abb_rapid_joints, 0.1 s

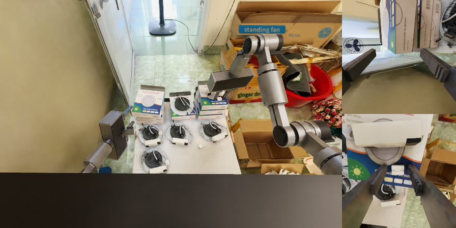R joints 153 -95 -96 -48 4 104 -4, 627 -223 130, 14 3 -99, 20 -98 0, 35. L joints -64 -89 142 -122 58 49 45, 505 175 158, 88 -22 -42, -42 4 -91, 71. Torso joints 466. Base. Head 0 57. Camera 145 -2 740, 54 1 -84, 1 -100 -1
T_ROB_R: MoveAbsJ [153.3,-94.6,-95.7,-48.5,3.9,103.6,-3.6], vmax, fine, tool0;
T_ROB_R: g_MoveTo 35.3;
T_ROB_L: MoveAbsJ [-64.2,-88.7,141.9,-121.9,57.9,48.6,44.9], vmax, fine, tool0;
T_ROB_L: g_MoveTo 70.7;
Set_torso [465.8];
Set_base [0.0,0.0,0.0];
Set_head [0.0,57.2];

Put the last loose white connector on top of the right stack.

T_ROB_R: MoveAbsJ [153.8,-94.7,-95.7,-48.7,3.8,104.8,-3.6], vmax, fine, tool0;
T_ROB_R: g_MoveTo 35.6;
T_ROB_L: g_MoveTo 69.6;
